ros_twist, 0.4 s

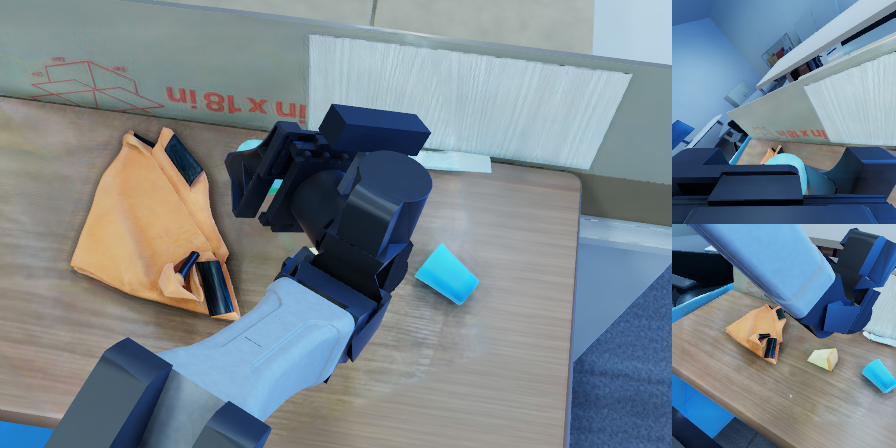R 406 -4 98, 77 59 -25, 37 -73 -58, 56. Camera 43 -140 823, 40 7 -91, 17 -99 0

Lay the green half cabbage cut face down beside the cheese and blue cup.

twist: {linear: {x: -0.030, y: -0.038, z: 0.003}, angular: {x: 0.37, y: 0.52, z: -0.34}}
gripper: {position: 0.051}
